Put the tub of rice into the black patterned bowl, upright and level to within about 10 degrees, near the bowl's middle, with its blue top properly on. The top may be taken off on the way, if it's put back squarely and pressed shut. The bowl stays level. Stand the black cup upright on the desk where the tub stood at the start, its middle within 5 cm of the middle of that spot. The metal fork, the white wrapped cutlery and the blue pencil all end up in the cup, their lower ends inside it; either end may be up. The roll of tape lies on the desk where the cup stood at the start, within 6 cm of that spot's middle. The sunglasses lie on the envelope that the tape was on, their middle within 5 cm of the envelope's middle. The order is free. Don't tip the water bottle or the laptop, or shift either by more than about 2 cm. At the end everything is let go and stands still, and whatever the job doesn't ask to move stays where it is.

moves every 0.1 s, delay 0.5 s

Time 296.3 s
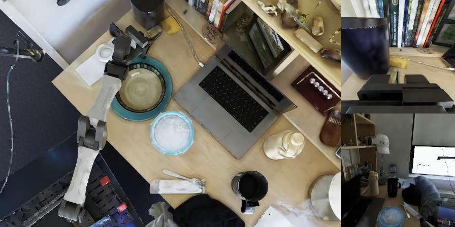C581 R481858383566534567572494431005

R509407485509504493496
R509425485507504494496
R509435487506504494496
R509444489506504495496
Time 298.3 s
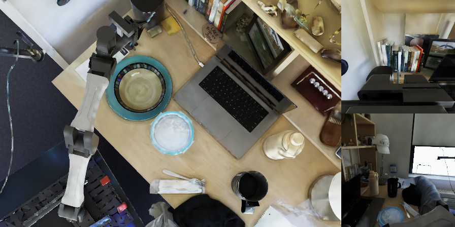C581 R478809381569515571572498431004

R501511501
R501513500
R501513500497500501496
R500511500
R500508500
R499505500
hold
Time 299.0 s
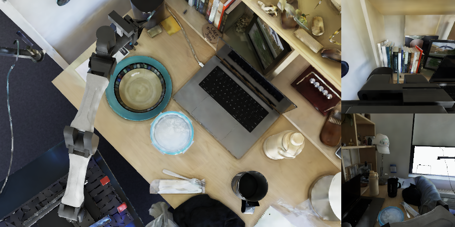C581 R478808381569515571572498431004

R499498500
R499498500
R500497498
R500497496500499500496
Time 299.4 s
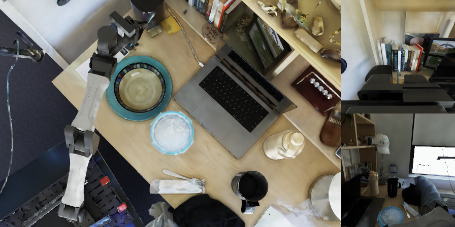C581 R478811381569517571572497431004

R501493491499498501496
R503479487501497501496
R505458476502495502496
R507441468504493503496
R510432453502490505496
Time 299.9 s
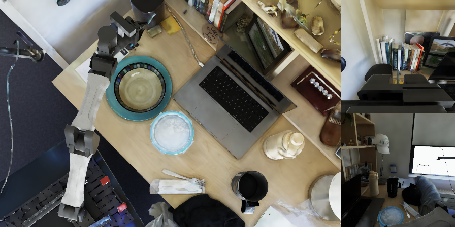C581 R478814381569519570572496431004

R512433442499488507496
R512444431495488508496
R511458426492488510496
R507477423490491510496
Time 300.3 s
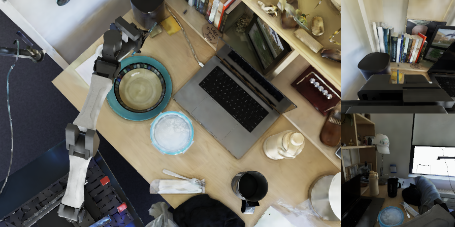C581 R480823376566529569574491433004

R504489423489493510496
R502500421490497509496
R502501421491501508496
R505501420493505507496
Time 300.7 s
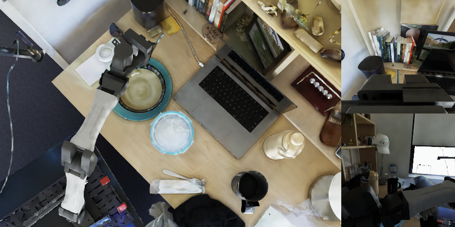C581 R487806357559536572578496438004

R509497420495508505496
R510496421497510503496
R511497422497511502496
R508505436497509502496
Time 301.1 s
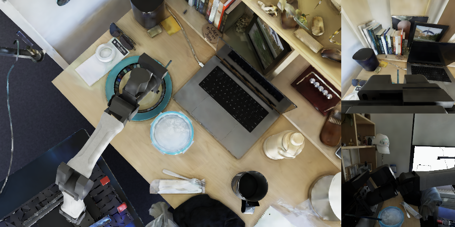C581 R494805331554550568579498439004

R506512449497506502496
R501527471497502502496
R500537487498500502496
R500539500500498500496
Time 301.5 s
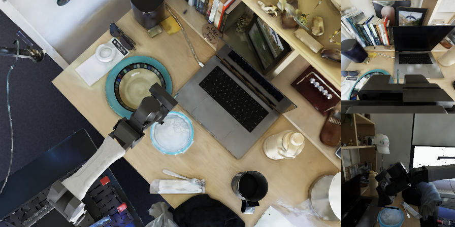C581 R499809304558559556571499429004

R503538507502497499496
R507532511502497497496
R508526512503497497496
R508516512503498496496
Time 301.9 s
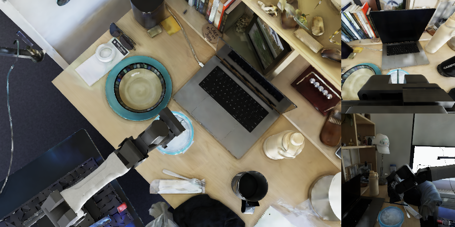C581 R502818286559566546563498422004

R509509512504498495496
R509505512504498495496
R507507509503498496496
R504506507502498497496
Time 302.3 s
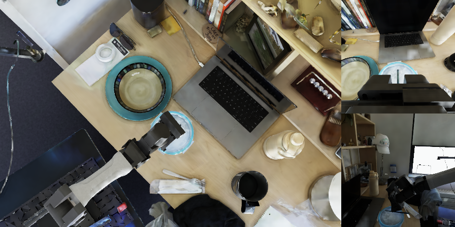C581 R501833285556570544563498423004

R501504505501498498496
R499503504501498499514
R499504503500498500511
R498503503500498500510
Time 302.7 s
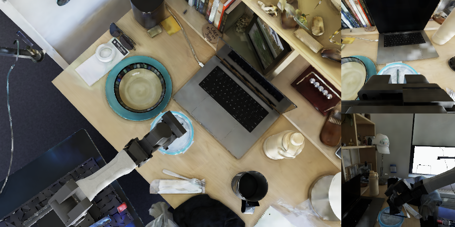C581 R503838287557568545563498423004

R498503503
R499503502
R500503501
R499503501
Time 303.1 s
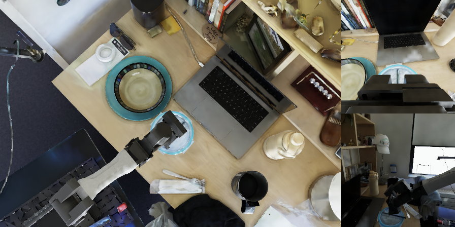C581 R504838288558567546563498423012

R500502501499500501500
R499502501498500503500
R500501501495500506500
R500500501492500510500
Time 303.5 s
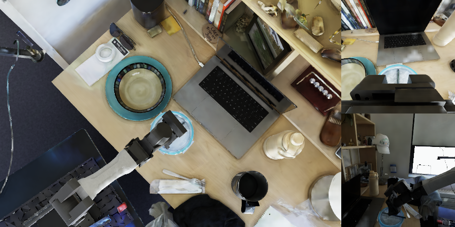C581 R504838288558567547564498423015

R499499500489500514500
R496499497487500516500
R493499495486500517500
R491499493485500518500
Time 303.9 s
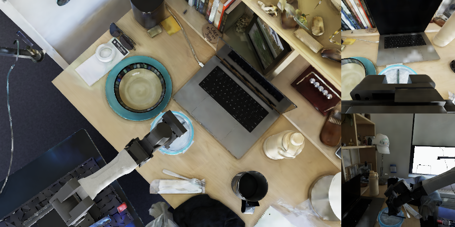C581 R504838288558567547564498423015

R490499492485500518500
R489499491486500517500
R489499491486500516500
R489498491487500515500
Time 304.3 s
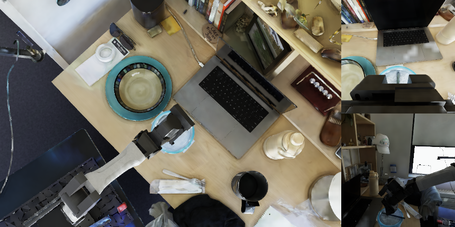C581 R507838290550577540565498424015

R488498491487500515500
R488498491488500514500
R489499490489500513500
R489501490490500512500
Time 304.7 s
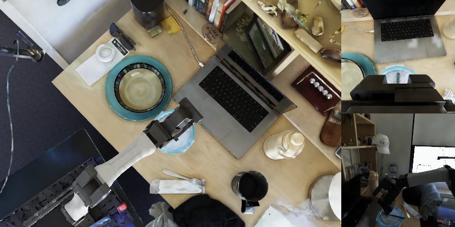C581 R507839291538587530565498424015

R489503491491500510500
R489504491492500509500
R489505491493500508500
R489505491494500507500
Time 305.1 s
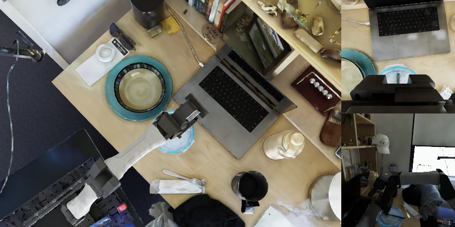C581 R507839291527594521565498424015

R489505491495500506500
R489505491495500506500
R489505491495500506485
R489505491495500506485
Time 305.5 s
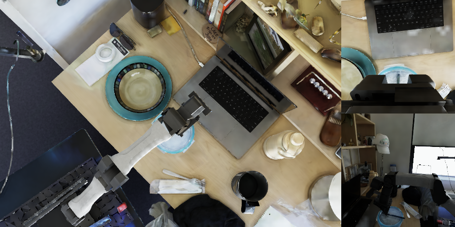C581 R507839291521596516565498424015

R490505491495501505494
R491505491495501505495
R492504492495501504495
R492504492496501504495
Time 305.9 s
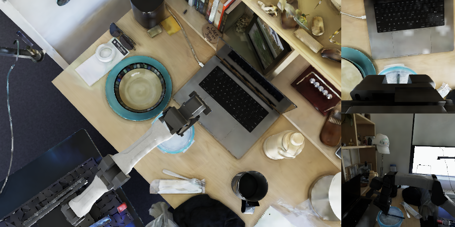C581 R507839291520597516566499425010

R492504493496501503495
R492504493496501503495
R493504493496500503495
R493504493496500503495
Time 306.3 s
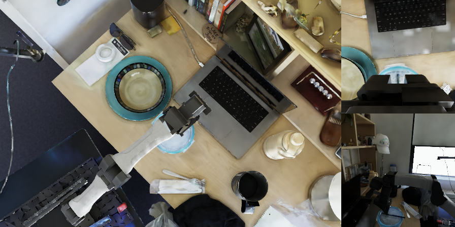C581 R507839291519597515566499425005

R492504493496500503495
R492504493496501503495
R493504493496501503495
R493504493496500503495
R493504493496500503495
R493504493496500503495
R493504493496501503495
R493504493496501503495
R493502493496500503495
R492500493496500503495
R493494493497500503495
R493487494498501502495
R495475496500500499495
R500463499504500494495
R508452505509500488495
